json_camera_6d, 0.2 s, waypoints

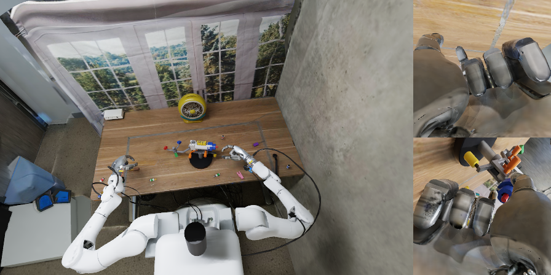R 107 107 1401, -91 24 33, -4 77 -64, 33, tips -38 -144 238, -37 -188 239, -11 -149 138, 8 -150 135, 27 -154 126. L -467 159 1401, 38 17 91, -72 -56 40, 25, tips -53 150 232, -51 182 232, -27 152 133, -6 155 129, 17 164 122. Camera 1406, -1 -55 -84
{"right": {"position": [0.107, 0.107, 1.401], "rotation": [0.405, 0.598, 0.692, -0.035, 0.766, -0.642], "gripper": 0.033, "thumb": [-0.038, -0.144, 0.238], "index": [-0.037, -0.188, 0.239], "middle": [-0.011, -0.149, 0.138], "ring": [0.008, -0.150, 0.135], "little": [0.027, -0.154, 0.126]}, "left": {"position": [-0.467, 0.159, 1.401], "rotation": [-0.578, 0.812, 0.085, -0.725, -0.558, 0.404], "gripper": 0.025, "thumb": [-0.053, 0.150, 0.232], "index": [-0.051, 0.182, 0.232], "middle": [-0.027, 0.152, 0.133], "ring": [-0.006, 0.155, 0.129], "little": [0.017, 0.164, 0.122]}}

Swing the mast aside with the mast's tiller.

{"right": {"position": [0.108, 0.108, 1.433], "rotation": [0.475, 0.559, 0.679, -0.067, 0.793, -0.606], "gripper": 0.032, "thumb": [-0.038, -0.144, 0.238], "index": [-0.037, -0.188, 0.239], "middle": [-0.011, -0.149, 0.138], "ring": [0.008, -0.150, 0.135], "little": [0.027, -0.154, 0.126]}, "left": {"position": [-0.498, 0.175, 1.389], "rotation": [-0.574, 0.817, 0.051, -0.742, -0.546, 0.389], "gripper": 0.028, "thumb": [-0.052, 0.150, 0.232], "index": [-0.051, 0.182, 0.232], "middle": [-0.027, 0.152, 0.133], "ring": [-0.006, 0.155, 0.129], "little": [0.017, 0.164, 0.122]}}
